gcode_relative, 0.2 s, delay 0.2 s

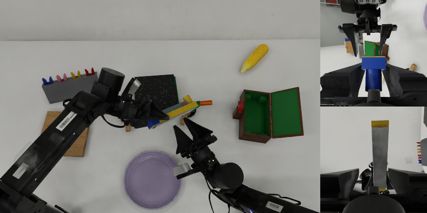R 264 -66 241, 78 56 28, 1 43 -90, 57. L 276 -12 250, -9 -90 -42, 5 42 -91, 32. Camera -18 -20 885, 47 2 -88, 1 -100 -2

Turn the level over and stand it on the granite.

T1 G91 G1 X28.2 Y-17.8 Z-10.7 A2.6 B10.7 C3.2 S58.1
T2 G91 G1 X25.5 Y8.7 Z-19.2 A1.5 B-9.8 C-5.4 S0.0
